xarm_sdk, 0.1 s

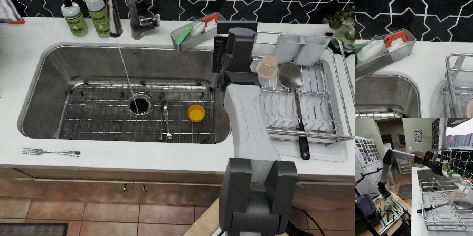R 400 -449 411, 57 -67 -47, -74 -67 7, 47. Camera 150 0 1001, 33 -31 -89, -69 -73 0
arm.set_servo_cartesian([400.4, -448.6, 411.3, 171.8, -61.4, -40.6])
arm.set_gripper_position(535)

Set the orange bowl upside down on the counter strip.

arm.set_servo_cartesian([405.4, -413.6, 387.4, 170.5, -58.0, -39.8])
arm.set_gripper_position(496)
